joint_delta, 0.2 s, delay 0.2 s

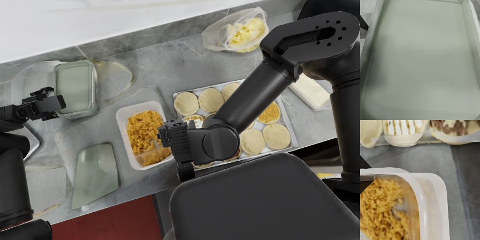R joints 84 -165 -58 -131 32 37 68, 319 56 94, 43 14 -89, -5 99 13, 4. L joints -24 48 -15 -70 -29 -13 -59, 552 435 37, 49 -23 -84, -86 -1 -51, 73. Camera 163 53 754, 25 -7 -97, -27 -96 0

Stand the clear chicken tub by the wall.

R491509498504499486495496 L500500500500500500499501
